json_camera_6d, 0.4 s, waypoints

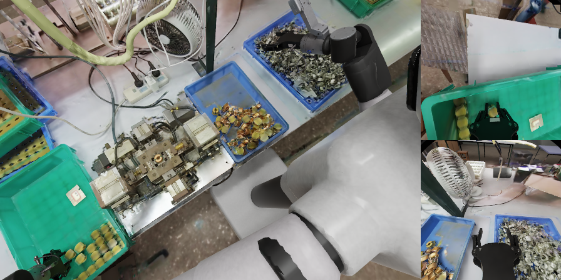R 225 -364 755, -53 -40 75, 74 -64 19, 70. L -470 384 667, -19 21 96, -55 -83 8, 24. Camera 736, 0 -31 -95
{"right": {"position": [0.225, -0.364, 0.755], "rotation": [-0.406, -0.657, -0.635, 0.745, -0.641, 0.187], "gripper": 0.070}, "left": {"position": [-0.470, 0.384, 0.667], "rotation": [-0.816, 0.509, -0.272, -0.547, -0.833, 0.080], "gripper": 0.024}}

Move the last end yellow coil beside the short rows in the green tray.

{"right": {"position": [0.225, -0.364, 0.755], "rotation": [-0.406, -0.657, -0.635, 0.745, -0.641, 0.187], "gripper": 0.070}, "left": {"position": [-0.467, 0.385, 0.670], "rotation": [-0.817, 0.509, -0.270, -0.547, -0.833, 0.083], "gripper": 0.036}}
